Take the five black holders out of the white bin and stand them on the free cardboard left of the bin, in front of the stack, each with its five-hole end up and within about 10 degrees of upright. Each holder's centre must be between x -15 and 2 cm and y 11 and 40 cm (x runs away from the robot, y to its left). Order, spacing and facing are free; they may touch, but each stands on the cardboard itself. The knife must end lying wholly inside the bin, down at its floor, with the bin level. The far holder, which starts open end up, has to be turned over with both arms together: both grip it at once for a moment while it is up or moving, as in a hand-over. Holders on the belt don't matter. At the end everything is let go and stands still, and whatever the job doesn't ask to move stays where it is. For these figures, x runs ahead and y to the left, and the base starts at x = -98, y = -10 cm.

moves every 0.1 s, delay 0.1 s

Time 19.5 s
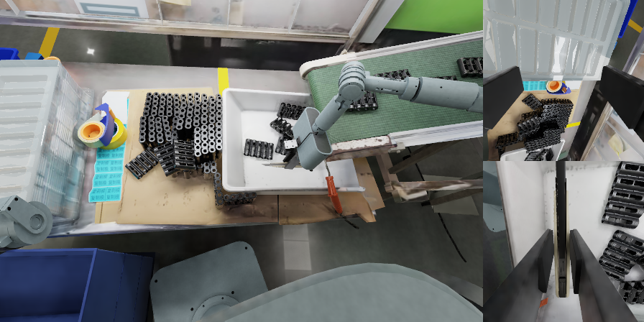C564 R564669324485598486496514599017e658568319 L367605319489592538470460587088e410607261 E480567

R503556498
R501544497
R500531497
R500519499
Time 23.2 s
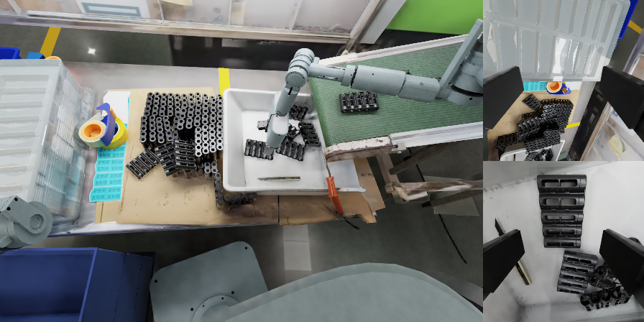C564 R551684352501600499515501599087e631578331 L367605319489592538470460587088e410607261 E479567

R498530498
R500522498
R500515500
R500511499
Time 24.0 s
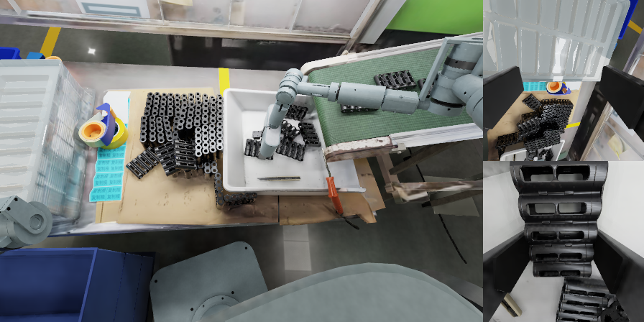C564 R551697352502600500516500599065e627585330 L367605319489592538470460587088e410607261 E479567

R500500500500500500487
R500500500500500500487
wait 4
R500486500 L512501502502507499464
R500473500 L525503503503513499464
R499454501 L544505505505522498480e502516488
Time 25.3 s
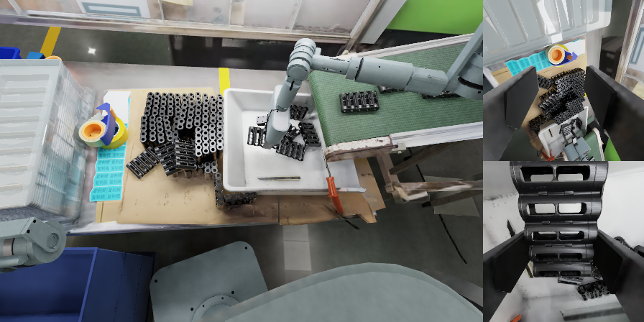C564 R549671351500600503510498599065e632572332 L393608322514587548512451586052e413615255 E479567

R469450496514469511490 L563507505507532497500e496515485
R466456494516467512490 L560509504507532497500
R465460494516467512490 L561508505507532497500
R462469492515467511490 L562507505507532497500e493507493
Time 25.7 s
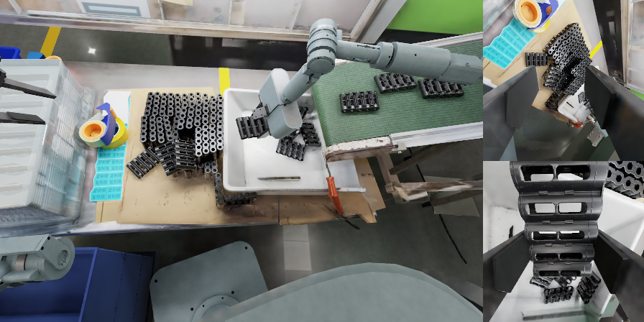C564 R535651349478596518468476592065e638563332 L420610325540580544548441565052e415619251 E479567

R459476492515467511490 L562507505507532497500e485505494
R455487490515467511490 L559509503507532498500
R454495489515467512490 L560507504507531498500
R453499488514467512490 L561507504507531497500e489491509
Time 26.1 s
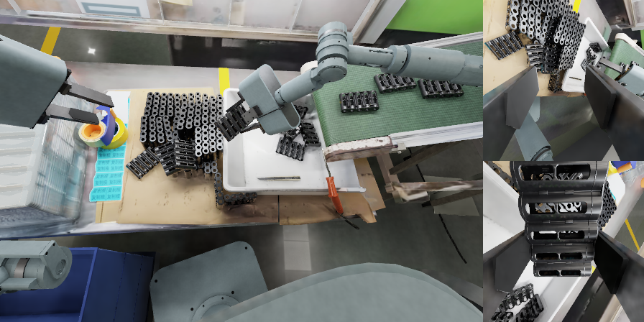C564 R516641345451585521436449557065e641562331 L447614327561574527569433529052e413620250 E479567

R453500488514468511490 L561506505507532497500e484486514
R463501491511476508490 L553517503505524499500
R474502493508483506490 L551524504503515499500
R486501496504491503490 L539526501501508499500e498501499
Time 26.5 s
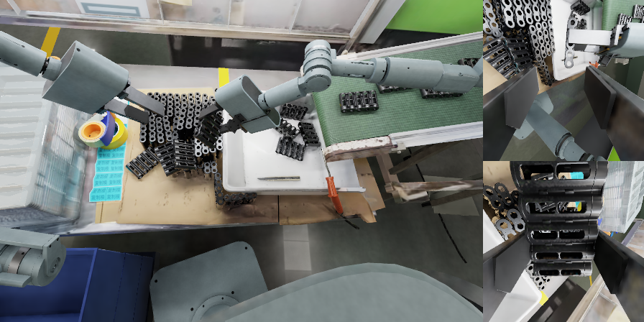C564 R498641341432573511429431515065e638567331 L471618329571570508571430494052e411616254 E479567

R497501499 L526522500e488503496
L509514499
L502504499
hold
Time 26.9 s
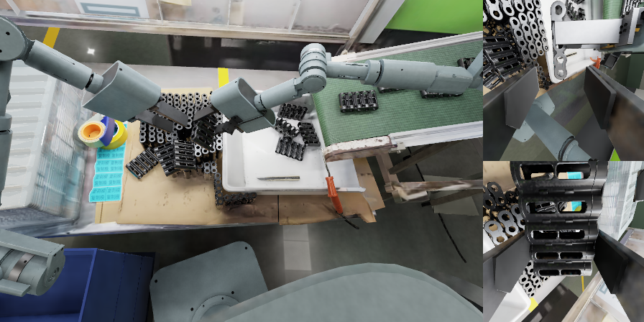C564 R496641340431571509429430510065e637568331 L481626329571570504570429490052e411617254 E479567

hold
L506507500
L512513499
L520522498499500500500e496504496
L526528499498500500500e494504496
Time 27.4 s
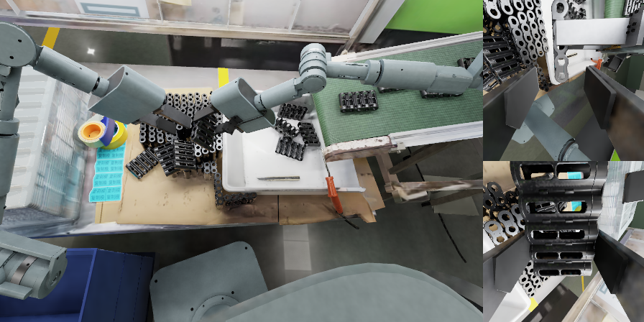C564 R496641340431572509429430510065e637568331 L485629329572569505570429490052e411618253 E479567

L522527498
L519521499
L514514500e494500500
L510509499e488497502
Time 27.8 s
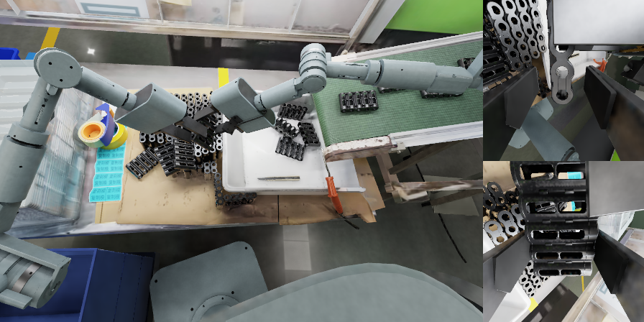C564 R496641340431572509429430510065e637568331 L493638329571570504570429491052e412620251 E479567

L501505500500500501460
L500501500500500501460
L500500500500500500474
L500500500500500500487
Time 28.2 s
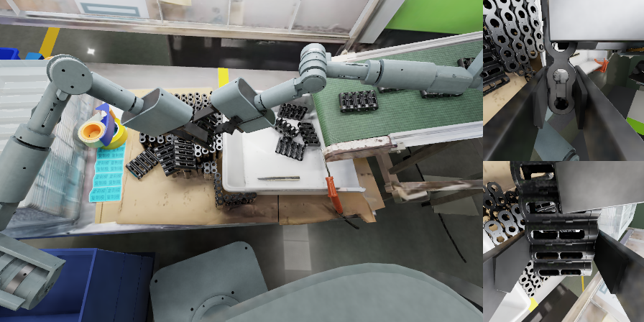C564 R496641340431572509429430510065e637568331 L495641329571570503570429491022e409619252 E479567

L500500500500500500487
L500500500500500500487
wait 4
R500500500500500500523
R500500500500500500523
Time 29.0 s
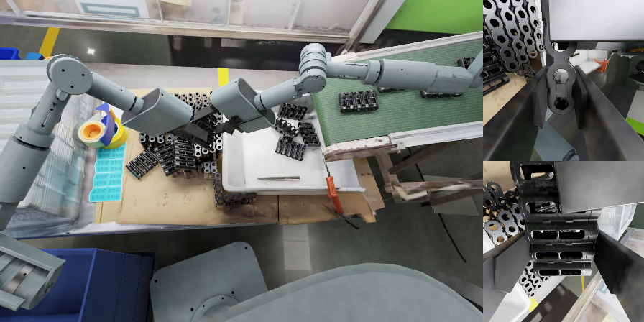C564 R496641340431572509429430510070e637568331 L495641329571570503570429491022e409619252 E479567

R500500500500500500512
hold
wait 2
R508491498
R517483497
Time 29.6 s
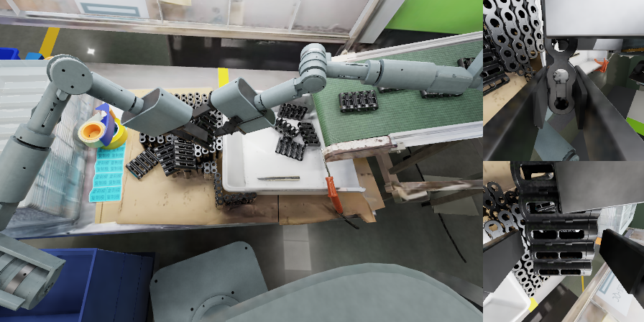C564 R497641340431572509429430510087e638567331 L495641329571570503570429492022e409619252 E479567

R530479506499506497460 L488500496501499503490
R539479515497512494460 L476501491501499507490e475498497
R539490529495521489473 L458503483501498512490e465497494
R538503540493529484491 L444504479501497516490
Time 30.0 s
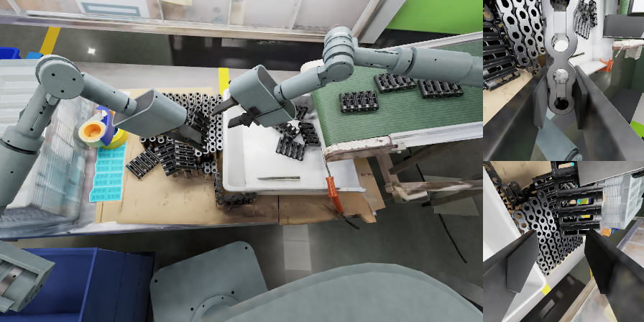C564 R508634342436575513427434519052e645560329 L491641327568573505573432492022e405619251 E479567

R535506543493531483500 L440504478501497516490
R534506543492531483500 L440504477501497516490
R534507542492531484500 L439504477502497517490
R533507541492531484500 L440504477502497517490e477501485
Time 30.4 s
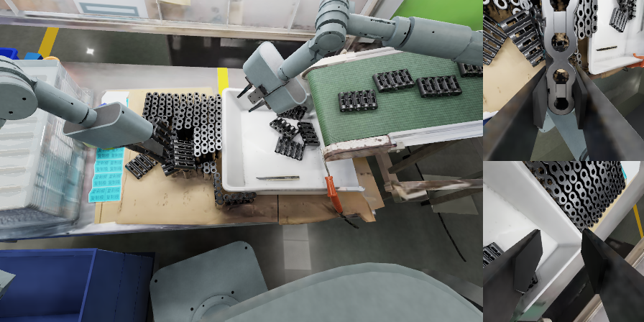C564 R527638362472592526434461564044e636554334 L463643316546588509589454495022e389618246 E479567

R534507541492531483500 L446507475501496517490e482504484
R533507541492531483500 L453511472501496516490
R534508541492531483500 L468523465501497517490
R534508540491531483500 L481533459501497518490
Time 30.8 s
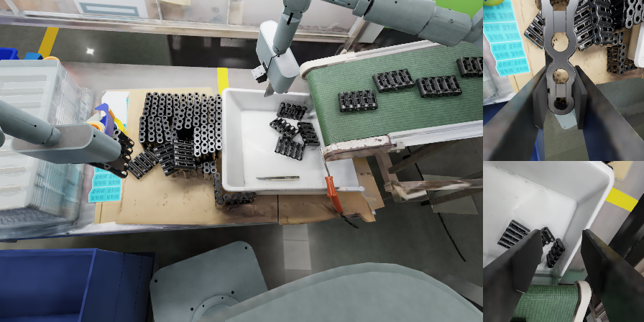C564 R542640378504598521461482590044e622552338 L443645307525596513597475499022e380619241 E479567

R533513535492528485500 L493543463500498515490
R531518531494525487500 L497550470500498512490e516530467
R530529522495518491500 L499557481500499507490e519532460
R529537514496512494500 L503562490
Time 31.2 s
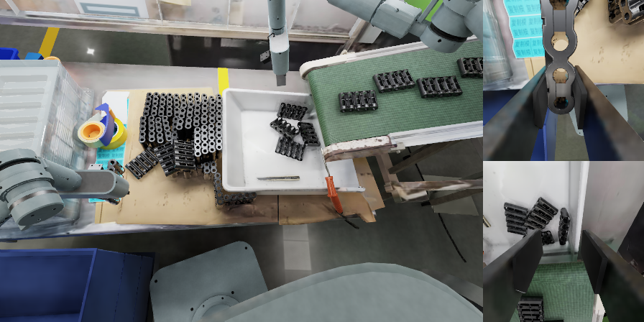C564 R558647395533594501503498600044e600556340 L437665293500599515600499503022e381628229 E479567

R531546506498506496500 L499550494
R529553500 L498536496e515516475
R524543498 L499518499e522516481
R519531498 L503506497
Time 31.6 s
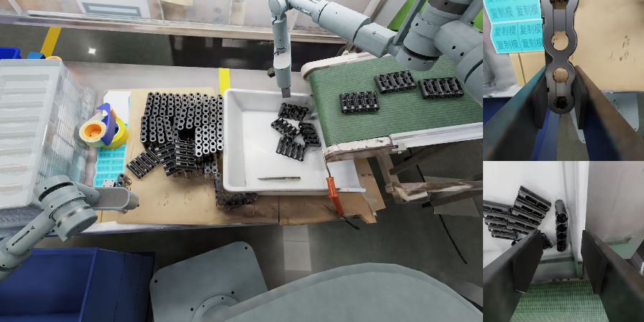C564 R570666397537593496510500599044e596565339 L437683291499599514600501503022e385635217 E479567

R509515499
R502504499
hold
hold
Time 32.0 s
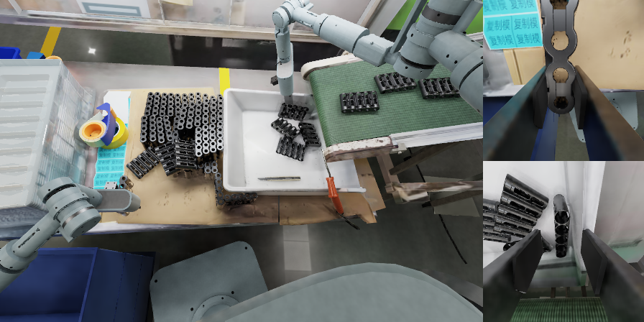C564 R573672397537593496511500599044e598569339 L437684290499599514600500503022e388637215 E479567

R506508498502502500494 L500503500
R511516497504503500494 L500506500
R513521496503503499500 L499511500e512507490
R500500500500500500500 L500500500 B500500500
R500500500500500500500 L500500500
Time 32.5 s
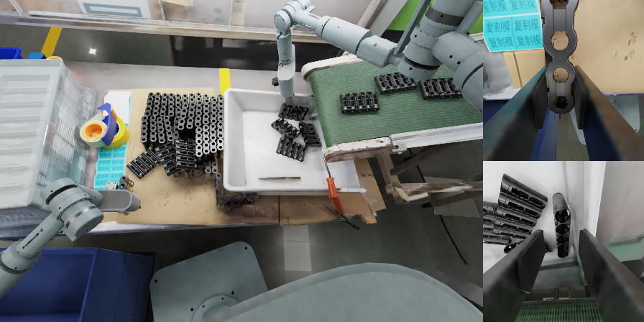C564 R575672397537593496514498599038e600569339 L437686291499599515600500503022e389638214 E479567

L499502502
L499502500
hold
hold
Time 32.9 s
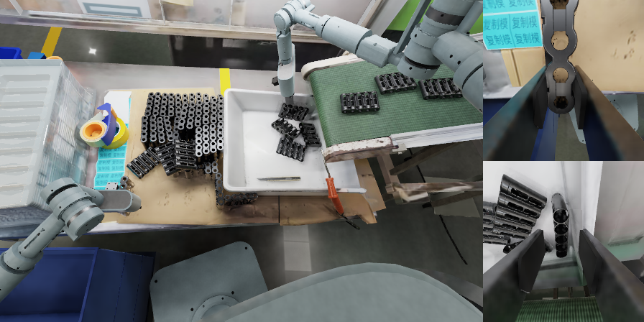C564 R575672397537593497514498599038e600569339 L437686291499599514600500503022e390638213 E479567

R501499499500500500494 L502501500501501500522
R501498498500500500494 L505502499500501500522
R504498497499499496500 L508504499500500500511e516506496
R507498496498498492500 L511505499e521508494
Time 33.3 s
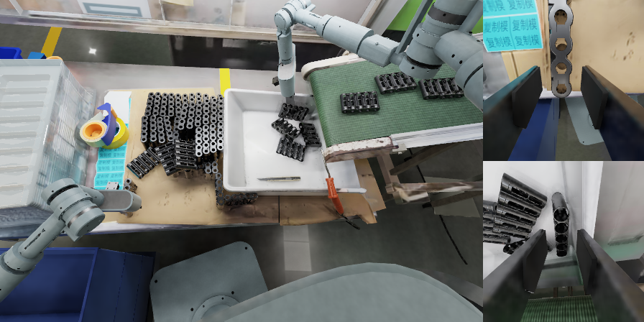C564 R575672397537593497514497599033e601569339 L437686291499599515600500503044e390638213 E479567

R510504496497497490500 L511508497
R513510497497497489500 L506509499
R513515498499498493500 L502508499
R512518499 L500506499e512505493
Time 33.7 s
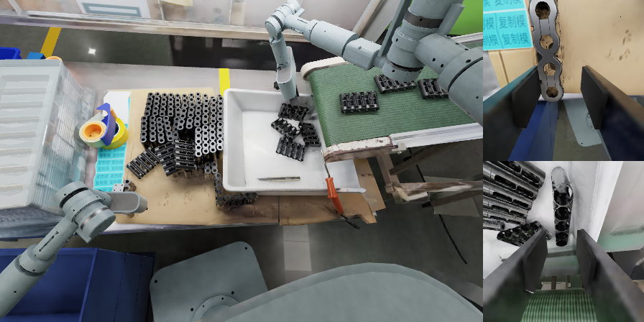C564 R580673396551586496510499599033e592571338 L441689291499599515600500503044e396641211 E479567

R510514499 L500503499e515505493
R507510499 L502501499
R504505500
R501501500
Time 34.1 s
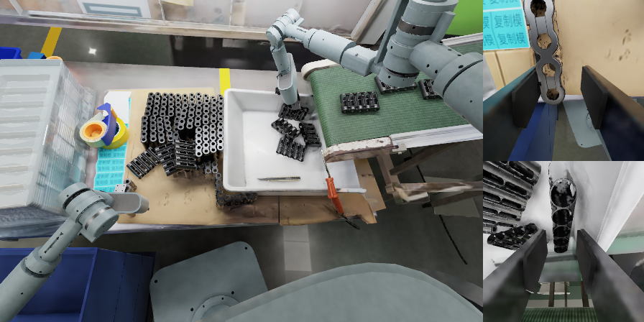C564 R583678395551586496510499600033e593574337 L441690291500599516600500503044e399642209 E479567

hold
hold
R502503499 L498501500
R504506499 L495501500
R504511499 L494500500
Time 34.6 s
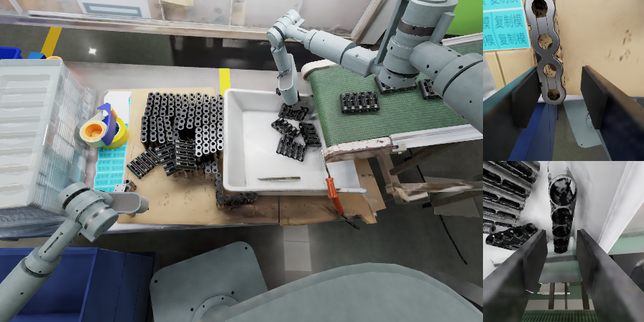C564 R584679395552586496510499600033e593574337 L441690292500599516600500503044e399642209 E479567

R504514498 L494500500
R505516497 L497500500e507502497
R503516498 Le510503497
R502512498
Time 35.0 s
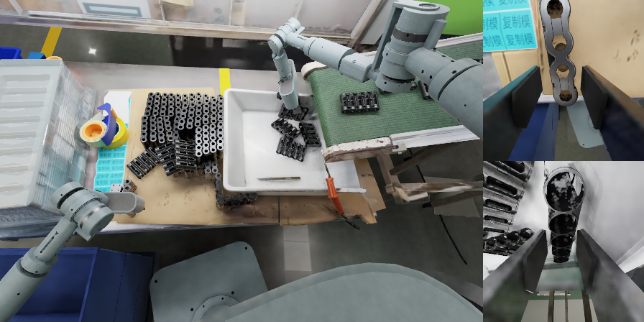C564 R586685395552585496510499599032e592577336 L439690292499599516600500503044e399642208 E479567

R501509498
R501505499499500500476
R500502499499500500476
R500500500500500500487
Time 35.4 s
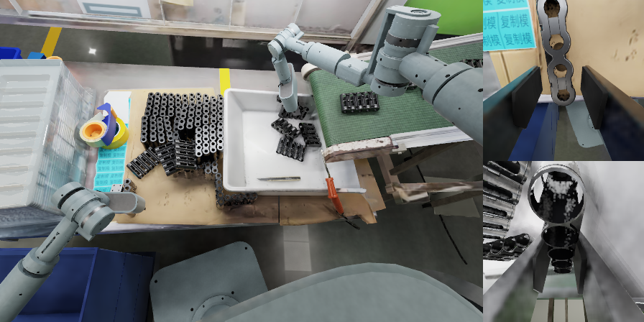C564 R587688394552585496510499600022e591579335 L439690292500599516600500503044e400643207 E479567

R500500500500500500487
R500501500500500500487
R500501499
hold
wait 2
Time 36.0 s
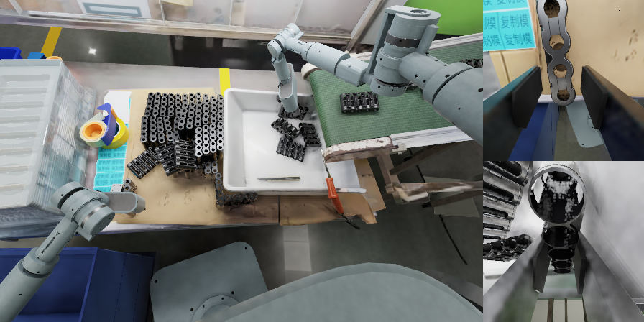C564 R587688394552585496509499600022e591579335 L439690292500599516600500503044e400643207 E479567

R493489500 L500487500
R486477501 L500473500
R476460503 L500455508
R469449503 L498443515
R464448498500500506490 L496443530
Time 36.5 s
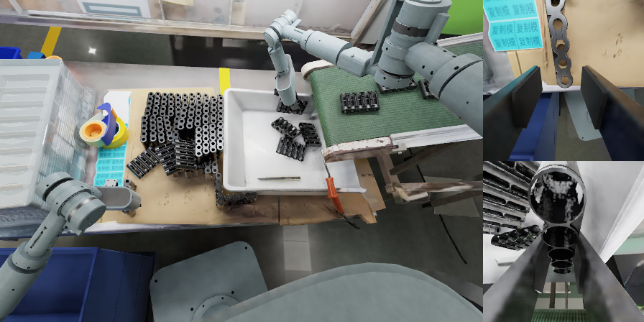C564 R582679394552585495510500600022e590575337 L439680291499599514600501502044e402642212 E479567

R461452491499501511490 L494448540501501499500
R461458479497502520490 L496454541504505495508
R458464469496503528490 L500460537507509491508
R461467466495504530490 L506470529510515485500
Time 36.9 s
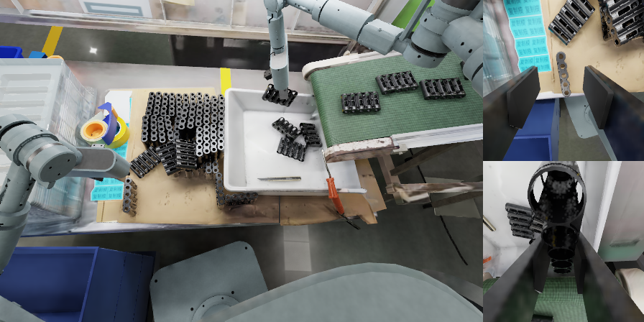C564 R559657392536593493509504599022e594561343 L433656307503599517600497500049e401632232 E479567

R460469465495504530490 L510477523513520480500
R458473464496503529490 L511482518515523477500
R458477462496503527490 L513484515515524476500
R457482460496503526490 L512485514515524475500
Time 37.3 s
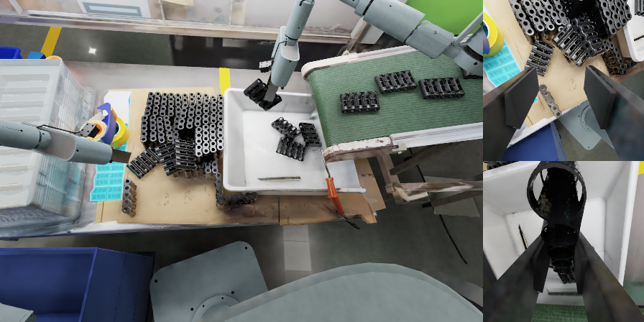C564 R545646374492599485511516598022e623562337 L442647316537588528590473466051e397633229 E479567

R455486460496503525490 L512485515515524475500
R455490458495503524490 L512485515515524475500e497495506
R454492457495502523490 L513483516515524475500e501490518
R454494457496502522490 L514482517515524474500
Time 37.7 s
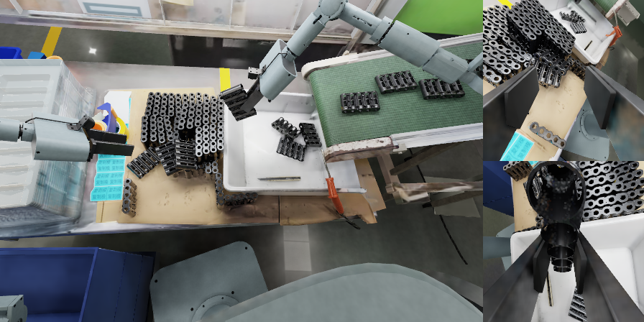C564 R524639357455587481508525597022e637570331 L449641321576561523555457428051e392633226 E480567

R453494457496502523490 L514482517515525474500
R453494456496502523490 L524487514512520480500
R454494456495502522490 L534491511509514485500
R464495464496502517490 L536499504504507493500
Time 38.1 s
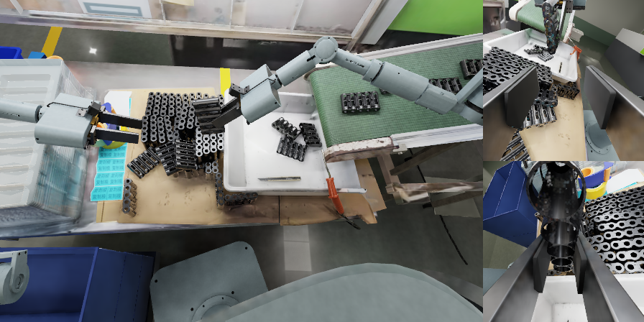C564 R497633340424562478499532595022e638582328 L454632330597524501510465407051e392622242 E480567

R474497473497501513490 L534504501
R487499486498500507490 L519502499
R497501495 L506501499
hold
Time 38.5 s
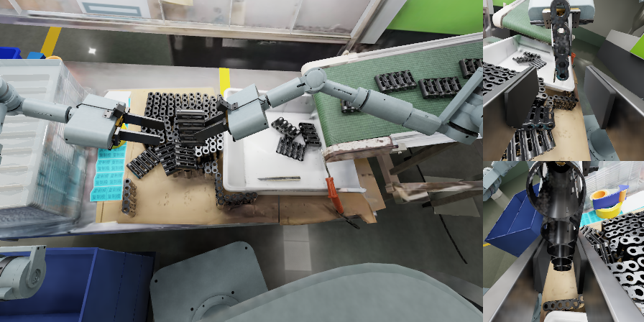C564 R492634329415549478496536593022e641594319 L469635328598521496503466406051e401623245 E480567

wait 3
L508502499
L516504498499498500500
L528507497498497501500
L536510497498497501500
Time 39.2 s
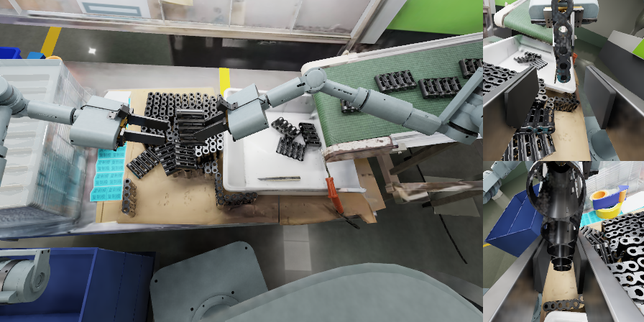C564 R492634329415548478496536593022e641594319 L472636328598521497505466406051e402624244 E480567

L534508497
L528506498e504503497
L519504500e496500500
L511504499
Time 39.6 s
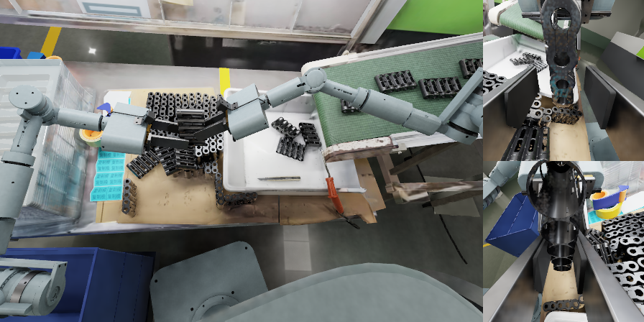C564 R492634329415548478496536593022e641594319 L487639328598522500507465407051e409628241 E480567

L506502499500500500460
L502500499500500500460
L500500500500500500474
L500500500500500500487
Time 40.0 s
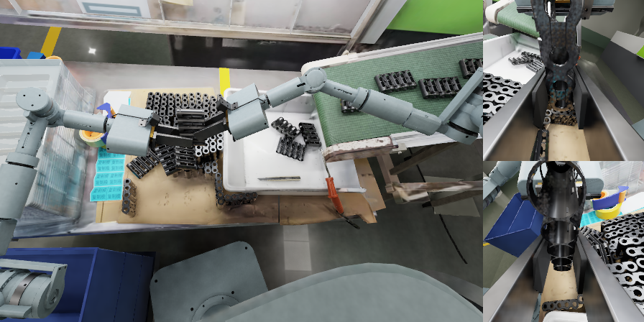C564 R492634329415548478496535594022e641594319 L488640327598522499507465407023e408628241 E480567

L500500500500500500487
L500500500499500500487
hold
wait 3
R500500500500500500528
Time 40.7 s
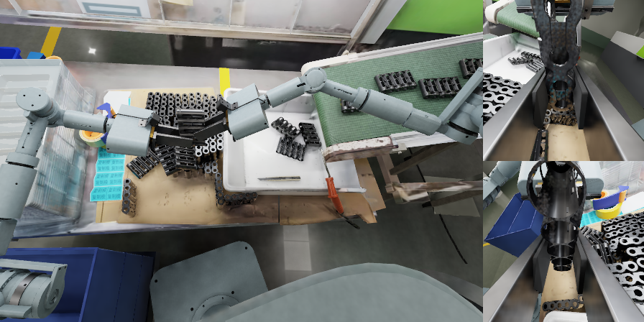C564 R492634329415548478496535593022e641594319 L488640327598522499507465407023e408628241 E480567

R500500500500500500528
R500500500501500500516
hold
hold
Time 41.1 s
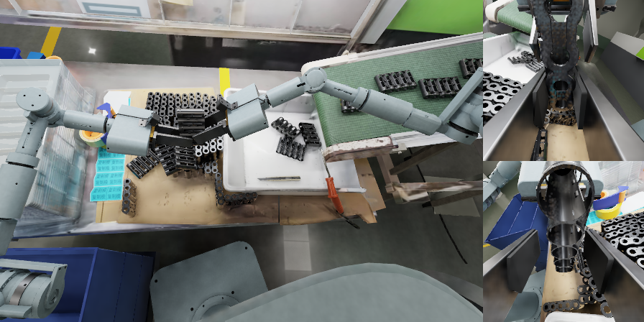C564 R491634329415548478497536593050e642594319 L488640327598522499508464407022e408628241 E480567

hold
R512493503
R523487505
R537488517500502494538 L493501495496496506490
R548491526499504488538 L486501491491492512490e478510481
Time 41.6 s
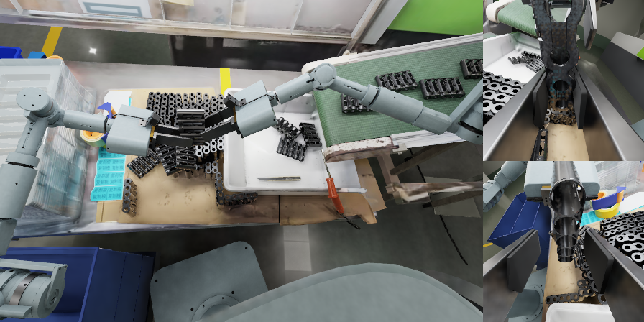C564 R498631330416550478497536593058e646590318 L488640327597523500509463408022e407628240 E480567

R550501537499508481521 L475504483486487520490e468510475
R548512542499510475500 L467505477481483526490
R547514545499510473500 L465504475481481527490
R546513545499510473500 L464504476481481527490
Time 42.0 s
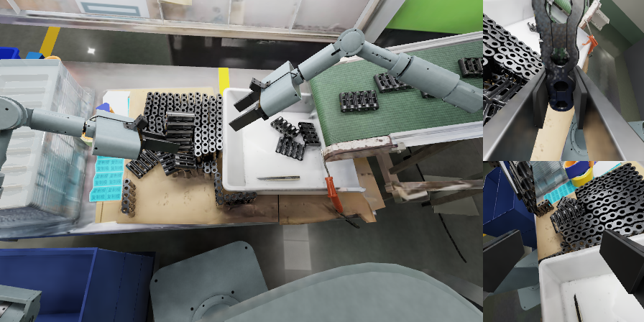C564 R519634345433573485519537591088e651576322 L477641320584553512543450424022e397631233 E479567

R545513544499510473500 L464503477480482527490
R545513543498510473500 L465501478481482527490
R544513543498510473500 L470505477481482527490
R544513543498510473500 L474510474480482527490e514486527
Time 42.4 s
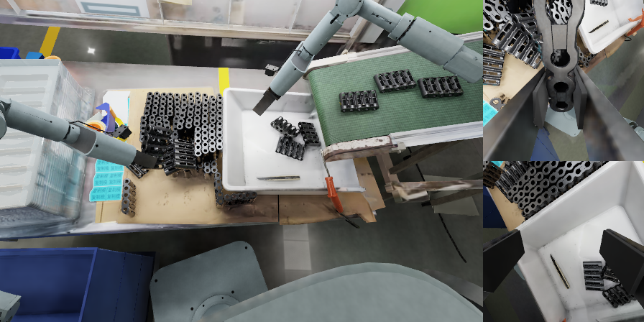C564 R541641363467594489546526585088e642566329 L461644309551585509580457458022e392626237 E479567

R542516539498509475500 L484519470480482527490e524492522
R540520535499508477500 L493527467481482526490
R534531525499506483500 L497537470484486522490
R528540516499505488500 L500545475486489518490
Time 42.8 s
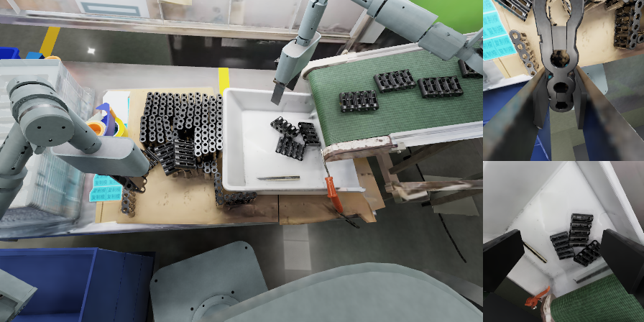C564 R559649379501599489563508577088e628563335 L454654297514599491599486492022e399623245 E479567

R523551506499503493500 L500555483491493511490
R517558498 L501560492496497504490
R514549495 L499550495498499502490
R511536495 L499537497e508513484
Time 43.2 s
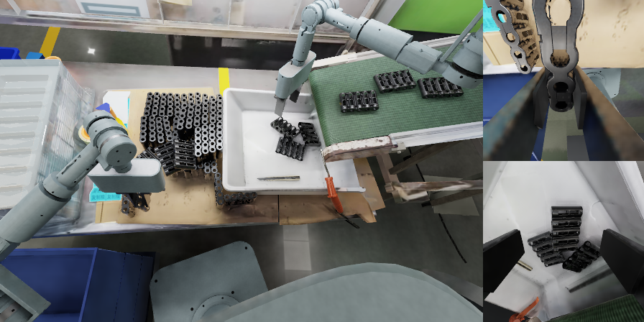C564 R568670381509599488566504575088e624570335 L454676291501598480600499502022e404627241 E479567

R505518498 L499519499e509509489
R502505499 L502506498
L501500499
hold
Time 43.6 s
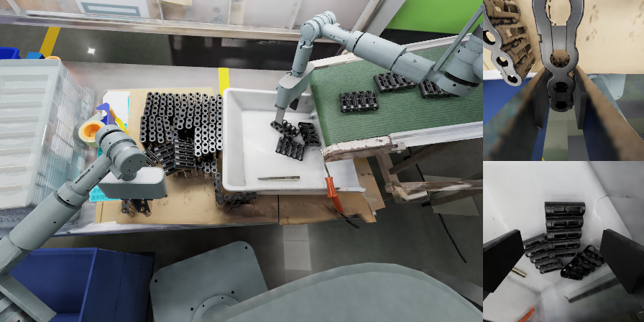C564 R570676380509599487566504575088e625573334 L454684290500598479600500502022e406630238 E479567

hold
R500512501500501498500 L500504500
R500525502500502497500 L500507500
R500532500500502497500 L500512500
R501534499500502497500 L500516500
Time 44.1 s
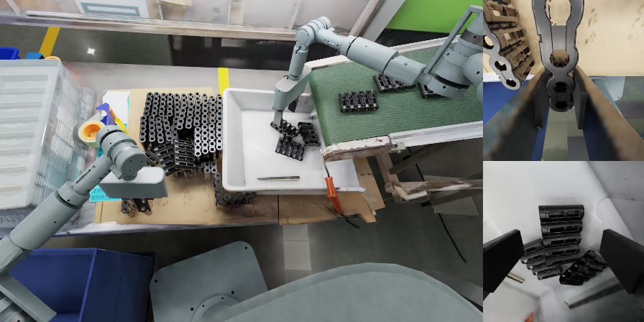C564 R570683381511599488568502573088e621576334 L454685291501598480600500502022e406630237 E479567

R501528498 L500513499e507506492
R501521497 L500509499e508506492
R502514497 L501505498500499499522
R501510498 L500501499500500500522
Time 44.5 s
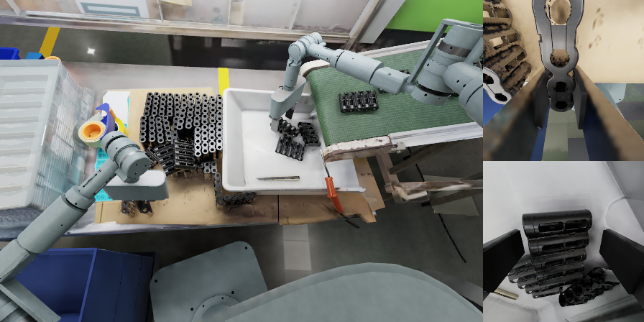C564 R570693381513598487569500572088e617581334 L454690291501598480600500502027e407632235 E479567

R500505499500500500463 L500500500500500500511
R500502499500500500463
R500500500500500500480
R500500500500500500483
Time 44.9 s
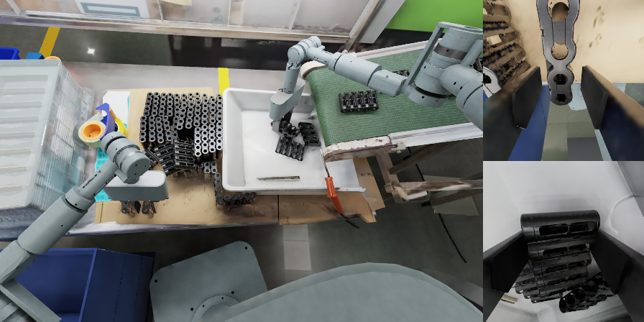C564 R571695380513598487569500572068e616583333 L454690290501598480600500503044e407632235 E479567

R500500500500500500483
R500500500500500500483
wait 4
R499488502 L500490500
R497475504 L500480500
R494457507 L499465504
R492443508 L498453507
